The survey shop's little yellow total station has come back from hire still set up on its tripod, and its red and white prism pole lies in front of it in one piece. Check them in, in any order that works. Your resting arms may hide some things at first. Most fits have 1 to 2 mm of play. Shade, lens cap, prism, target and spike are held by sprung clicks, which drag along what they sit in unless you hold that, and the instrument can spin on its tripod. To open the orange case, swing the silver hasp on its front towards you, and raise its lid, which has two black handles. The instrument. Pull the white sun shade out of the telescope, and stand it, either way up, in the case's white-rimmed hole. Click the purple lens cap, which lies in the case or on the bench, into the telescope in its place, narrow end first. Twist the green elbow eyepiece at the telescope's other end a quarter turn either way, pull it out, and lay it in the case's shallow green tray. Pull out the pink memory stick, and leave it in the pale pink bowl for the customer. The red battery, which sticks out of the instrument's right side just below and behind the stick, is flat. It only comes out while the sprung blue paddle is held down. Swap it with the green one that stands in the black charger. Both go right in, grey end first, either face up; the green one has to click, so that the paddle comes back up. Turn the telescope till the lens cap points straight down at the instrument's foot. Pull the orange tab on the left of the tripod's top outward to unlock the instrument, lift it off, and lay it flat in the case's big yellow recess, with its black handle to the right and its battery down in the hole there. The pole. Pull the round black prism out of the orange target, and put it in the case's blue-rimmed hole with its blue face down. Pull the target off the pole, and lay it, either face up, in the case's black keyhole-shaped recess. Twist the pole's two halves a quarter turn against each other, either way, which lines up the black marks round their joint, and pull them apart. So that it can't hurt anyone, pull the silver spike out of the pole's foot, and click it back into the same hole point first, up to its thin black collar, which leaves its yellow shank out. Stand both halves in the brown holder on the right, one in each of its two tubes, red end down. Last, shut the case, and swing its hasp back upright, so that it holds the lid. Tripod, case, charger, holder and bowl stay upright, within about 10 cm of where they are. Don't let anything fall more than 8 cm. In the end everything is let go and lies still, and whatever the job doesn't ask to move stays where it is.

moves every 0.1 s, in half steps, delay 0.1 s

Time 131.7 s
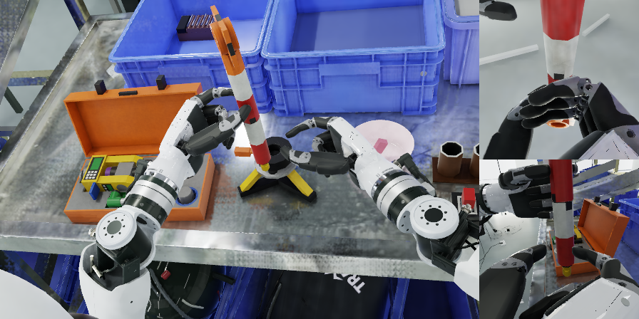C546 R490627376405511530530504595026e573624283 L478610379580443521477503597023e416675310

R484444509495524448500 L514500497
R482452503501510470500
R484466497506500490500 Le488496509
R496492498 Le488496509
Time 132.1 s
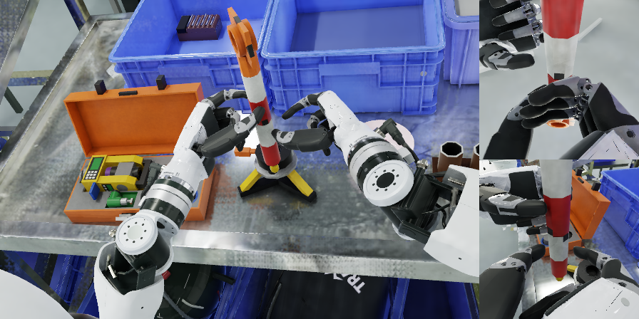C546 R489620377416537540543498590028e569614289 L481610379580445523474503596023e416674311

hold
hold
hold
hold
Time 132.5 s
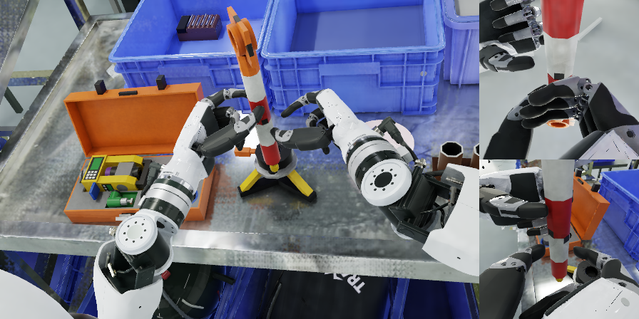C546 R488619377417538541543497590028e569614289 L481610379580445523474502596023e415674312

hold
hold
hold
hold
